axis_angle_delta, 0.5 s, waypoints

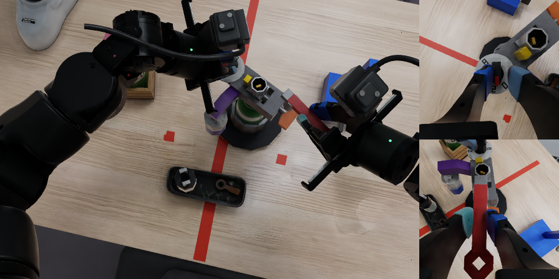R 296 -93 252, 41 59 -69, 82 -57 0, 14. L 367 28 204, 25 -55 -80, -92 -40 0, 11. Camera 128 11 821, 19 4 -98, 19 -98 0

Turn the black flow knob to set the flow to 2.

right position: 0.0 0.0 0.0; rotation: -0.91 0.24 0.34 0.1; gripper: 0.0
left position: -0.1 0.0 0.1; rotation: 0.51 -0.61 -0.60 0.9; gripper: 2.4
